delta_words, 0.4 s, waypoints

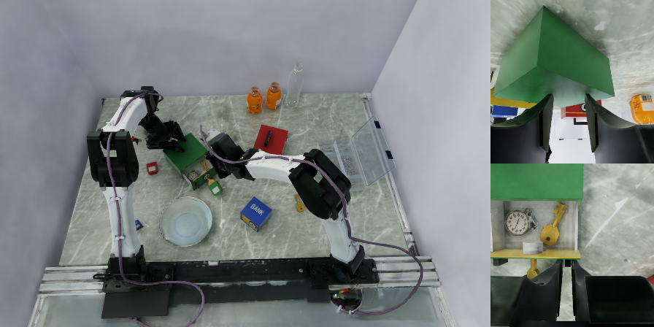R -92 900 528, -47 72 51, 75 1 67, 8. L -229 877 613, 28 96 0, 3 0 100, 40. Camera 952, 0 85 52, 100 0 0

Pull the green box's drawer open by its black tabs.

R right 21 near 24 tipnear 3 cw 1 tipright 4 close 8 L left 4 down 9 away 1 tipleft 1
